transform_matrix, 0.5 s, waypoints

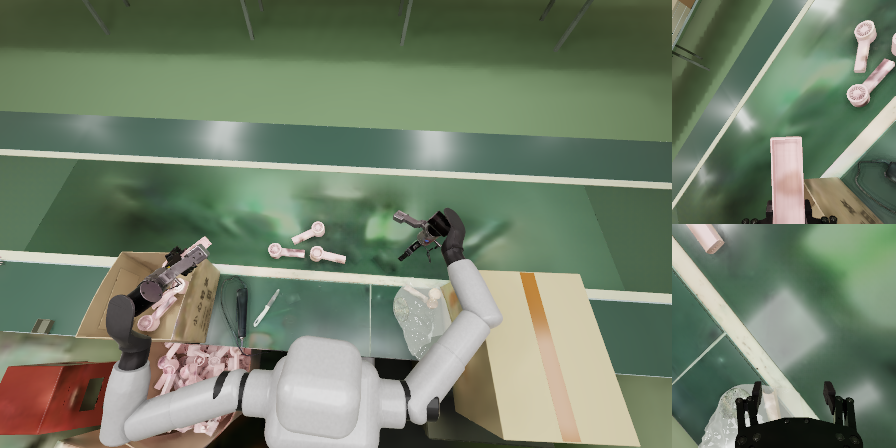R 505 -305 136, -7 28 -96, 73 -64 -24, 71. L 368 482 373, 70 7 -71, -54 -60 -59, 33. Camera 72 -28 1256, 44 2 -90, 5 -100 0
right matrix: 0.679 0.731 -0.072 0.505 0.718 -0.639 0.277 -0.305 0.156 -0.240 -0.958 0.136; gripper: 0.071
left matrix: 0.466 -0.543 0.698 0.368 -0.798 -0.599 0.067 0.482 0.382 -0.588 -0.713 0.373; gripper: 0.033

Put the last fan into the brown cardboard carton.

right matrix: 0.679 0.731 -0.073 0.505 0.717 -0.639 0.278 -0.305 0.156 -0.240 -0.958 0.135
left matrix: 0.729 -0.419 0.542 0.285 -0.582 -0.796 0.168 0.605 0.361 -0.437 -0.824 0.375; gripper: 0.000
